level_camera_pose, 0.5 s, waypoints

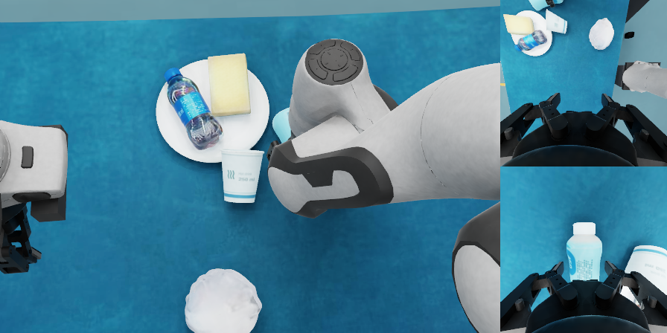R 100 957 346, 0 100 0, -93 0 -37, 85. L -258 692 171, 0 100 -3, 8 -3 -100, 85. Camera 995, 0 95 32, 100 0 0
R525739336500600500407500463085 L435673293500600497508497400085

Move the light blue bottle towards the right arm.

R525741337500600500407500462045
